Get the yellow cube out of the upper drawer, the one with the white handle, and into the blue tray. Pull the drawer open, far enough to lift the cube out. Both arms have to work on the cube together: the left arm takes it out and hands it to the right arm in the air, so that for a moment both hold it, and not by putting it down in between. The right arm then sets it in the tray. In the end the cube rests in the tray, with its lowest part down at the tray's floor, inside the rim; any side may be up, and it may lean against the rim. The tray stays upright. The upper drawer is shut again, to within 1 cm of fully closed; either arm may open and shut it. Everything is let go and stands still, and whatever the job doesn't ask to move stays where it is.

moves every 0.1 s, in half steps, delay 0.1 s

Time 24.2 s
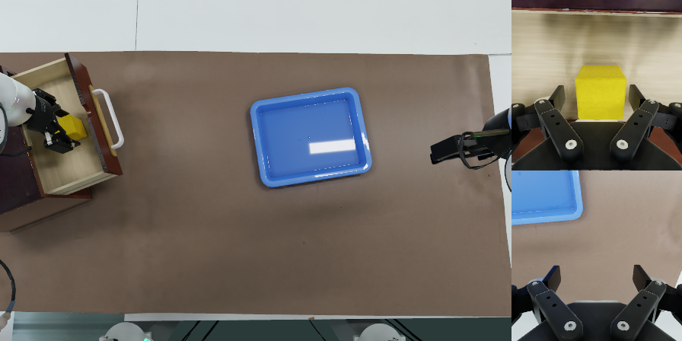C582 R604638272501599488600500506088e603577161 L388678300500600497462503592081e395589183

L496502500506500501460
L495502497504500502460
L496502495504500502460
L496502495504500502460
L496502495504500502460
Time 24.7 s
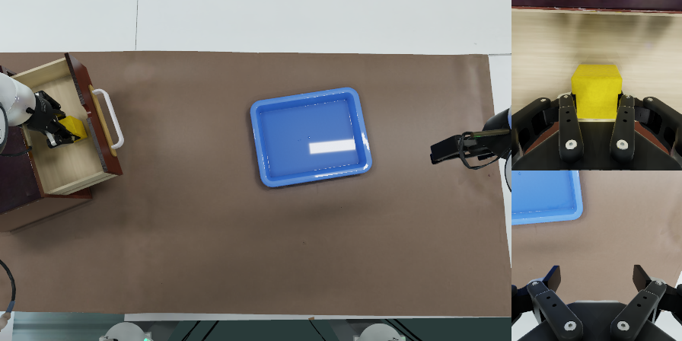C582 R604638272501599488600500506088e603577161 L388678300500600498462502592045e395589183

L496502495504500502460
L496502495
L496502495
L496500495
L497498494
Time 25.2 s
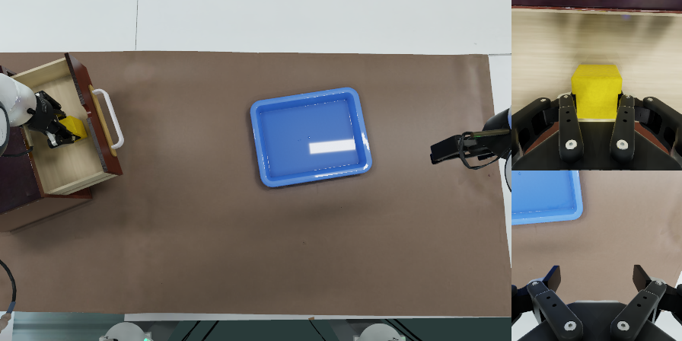C582 R604638272501599488600500506088e603577161 L388679300500600499462501592045e395588183

L497468494
L498438495
L498396495
L501360494
L500354496
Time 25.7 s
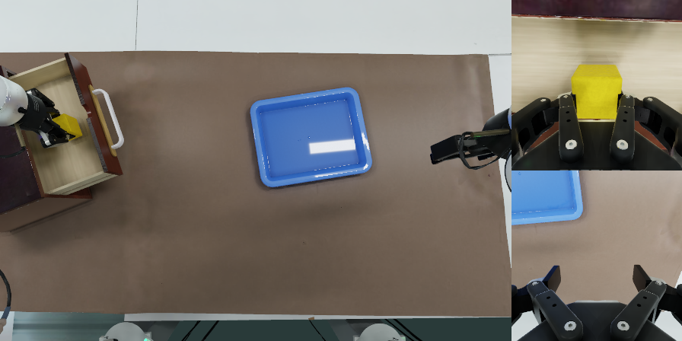C582 R604638272501599488600500506088e603577161 L387669300499600500461499592045e396587181

L501364498
L500412500
L501454503
L500486504
hold
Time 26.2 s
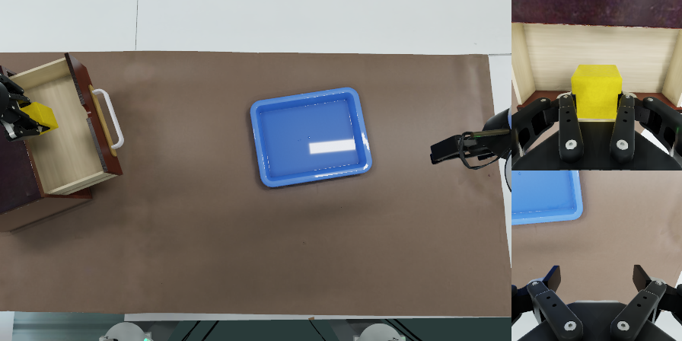C582 R604638272501599488600500506088e603577161 L387652299499600502461498592045e396586178

hold
hold
hold
L499500506
L501498507
L499498506
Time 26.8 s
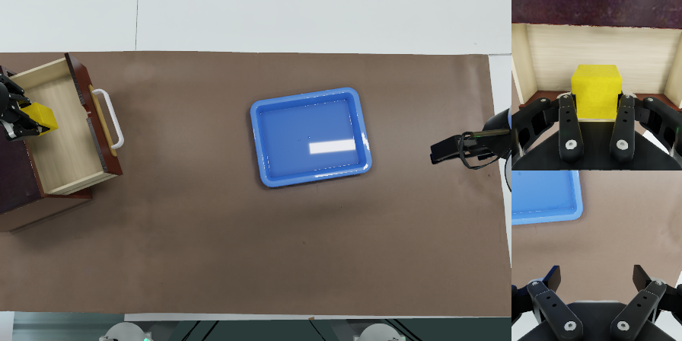C582 R604638272501599488600500506088e603577161 L387652299499600499461500592045e396586179

hold
hold
hold
hold
hold
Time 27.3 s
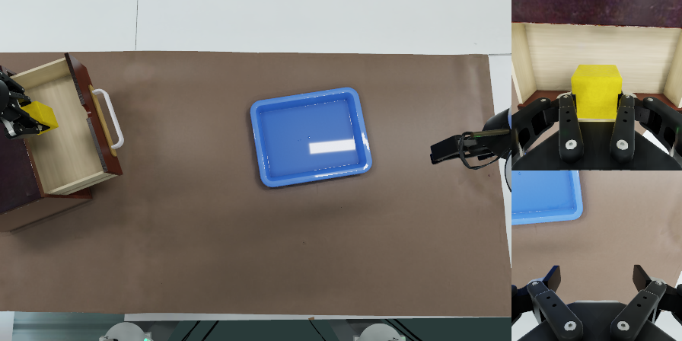C582 R604638272501599488600500506088e603577161 L387652300499600499462500592045e396587180

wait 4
R477498497500500504500 L515498492500502496490
R453496495501500512500 L529492484502504492490
R423494491501500516500 L544488476503504490490
R404492490500502521500 L554486467504506488490
R398488487502504522500 L555484459504506488490
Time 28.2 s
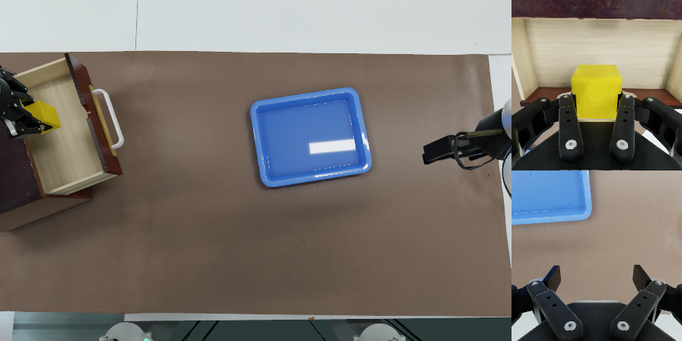C582 R598638272496599488600505507088e603577161 L390651300502600499463501593045e396586180

R397486484501504523495 L560484450503506486490
R398486483501504523495 L562484447504506484490
R397486482503504524495 L564484443506506485490
R424488485502506517500 L548488453504504488490
R425490483502506517500 L550490452506504489490
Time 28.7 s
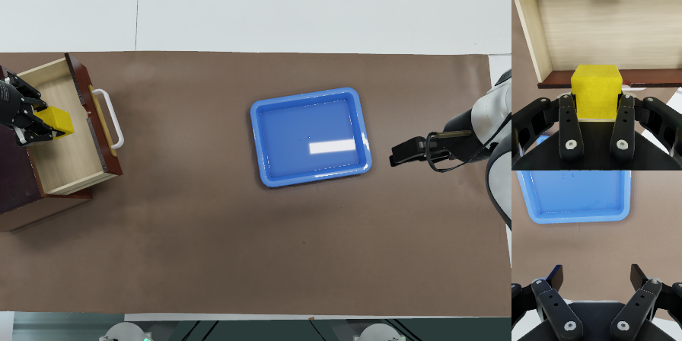C582 R578636271481598488598519507083e601577160 L401648294510599500468504595045e397584175

R418490479503506520500 L556492455507504488490
R405490479504506522500 L564494452507506486490
R427494480503506515500 L550496461508504489490
R424494476502506517500 L552496457508504489490
R417492477501506519500 L555494456507504486490
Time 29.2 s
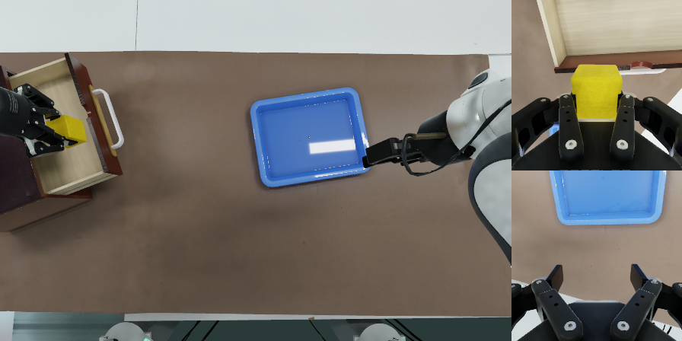C582 R564635270471595489595529507083e600577159 L409646290517599500472504596045e398581169

R407490476502506522500 L562494451508504484490
R430492479502506517500 L548496460508504489490
R426492477502506517495 L550498456508504489490
R420492476501506519495 L554498454508504489490
R407490476502506522495 L562496451507504486490
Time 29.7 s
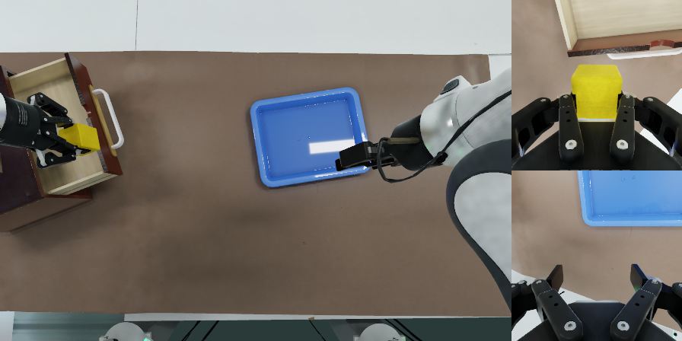C582 R550634268461591490591540506078e599577158 L418645285524597501476505597045e399579164

R428492478501506516500 L548498460507502490490
R426492477502506517500 L549498458508502489490
R422490477501506519500 L553500456508502489490
R410488477501506523500 L562500451507504486490
R432492478501506516500 L547502457507502490490
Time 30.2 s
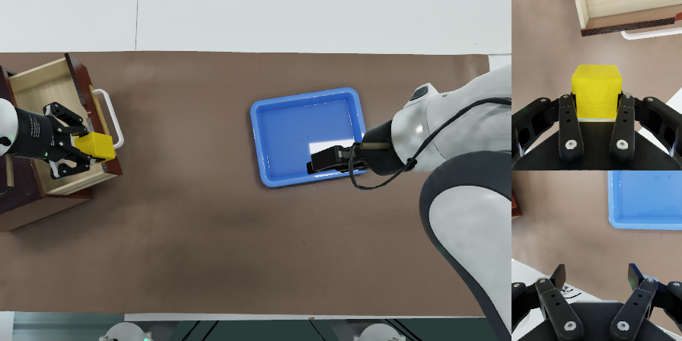C582 R534632267450586490586550506078e598577157 L427644280532595501480505598045e400578159

R431492477500506518500 L549502458508502489490
R424490478501506519500 L552502457508502489490
R410488477501506523500 L559502452509504487490
R430492479501506516500 L547502459507502490490
R428492478501506516495 L547502457508502489490
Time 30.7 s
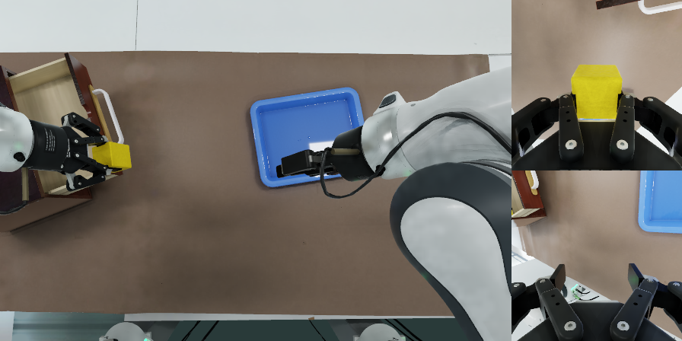C582 R520631265441580491580560506078e597577157 L437643275538592501485505599045e401577154

R424490478500506518495 L551502455508502489490
R411488480500506522495 L559502452509502487490
R432494482500506518500 L545504458507500490490
R430496483500506518500 L546504456508500489490
R424494485500504518500 L548504455508502489490
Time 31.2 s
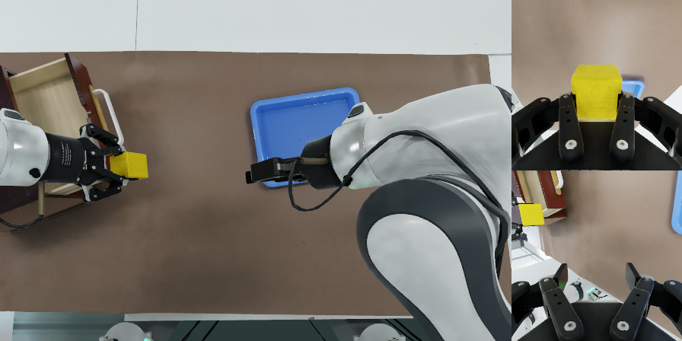C582 R506629263433573492573568505073e595577157 L445642270545589501488504599045e401576149

R411492485500504521500 L557504453507502486490
R430496488501502516500 L544506460507500490490
R426500490501502516500 L541506461507500490490
R420502494501502519500 L541504461507500490490
R406502493502502522500 L545504458508500489490
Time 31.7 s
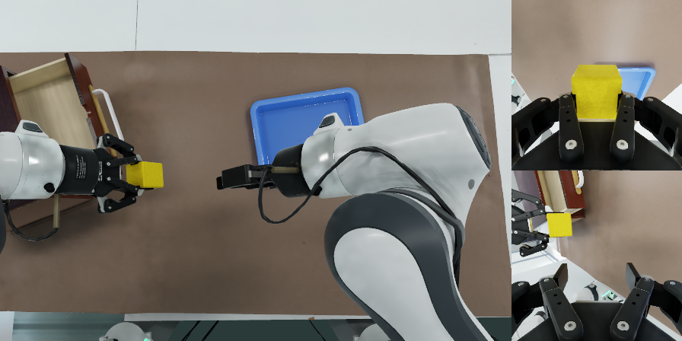C582 R492628260425566493566575504073e593577157 L454641265551586501493503600045e402576146

R429506494502502517500 L535506464506498492490
R429516494502500513495 L532506465506498492490
R432520496502500513495 L528506468506498494490
R432522496503500511495 L528506469506498494490
R434520497503500511500 L525506470507498495490
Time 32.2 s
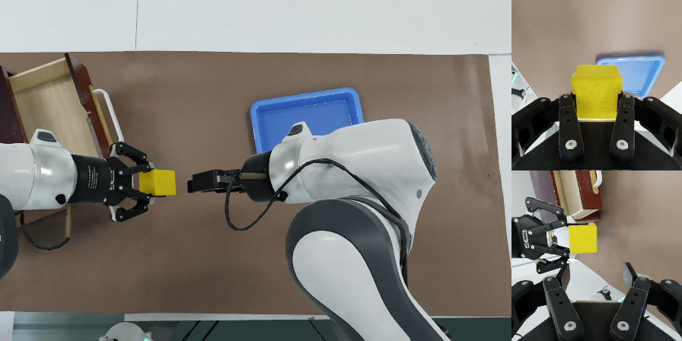C582 R479630259420560494560580503068e590578160 L460640262555583500495503600045e402576143

R449516498503500508500 L518508474507496495490
R459512501503500506500 L511508479506496497490
R465510502503498506500 L506508480505494498490
R467508503503498506500 L502508483504494500490
R469506504503498506500 L502508483504494500490
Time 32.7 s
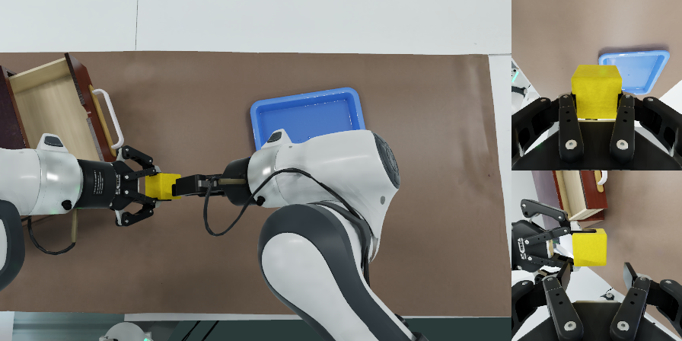C582 R473633258419559494559581503068e588579162 L462640260557582500496502600045e402576142

R468506506504500505500 L502508483504494500490
R468504506 L502508483504494500490
R468504506 L502508483504494500490
R469502506 L501508485504494500490
R476500508 L502510483
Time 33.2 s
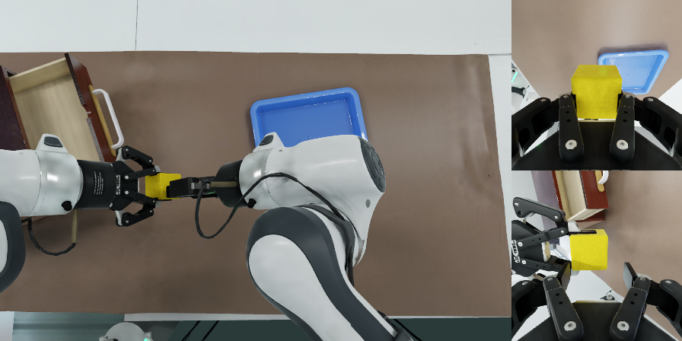C582 R469636257419559494559581503068e587580163 L463640260557582502495501600045e402576141

R480496508 L499510484
R483494507 L498510490
R485494508 L499510493
R485494508 L498510495
R485494508 L500510496
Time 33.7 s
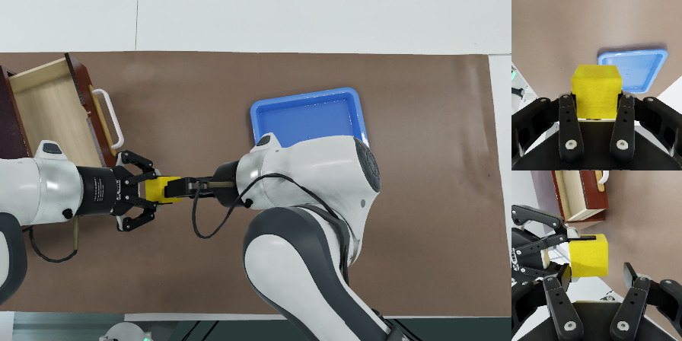C582 R469636258419559494559581503068e587580163 L463640259556583503495499600045e402576139

R485494508 L500510496
R485494508 L500510496
R486496506 L500510496
R489498503 L500510496
R495498502 L498510495
L497506496
L497502496
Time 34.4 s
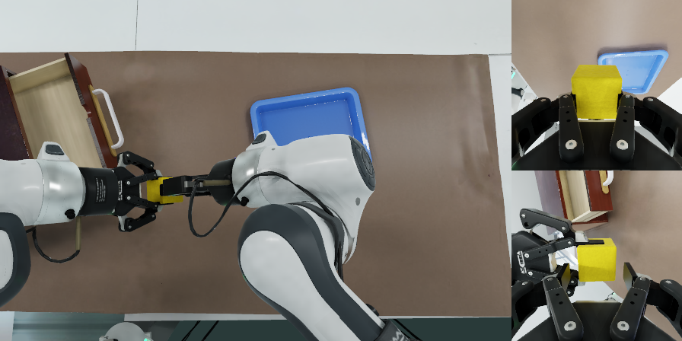C582 R467636259418557495557582504068e586581164 L463641258557582503494500600045e402576138

hold
hold
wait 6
R488508496
R474518493
R461528493
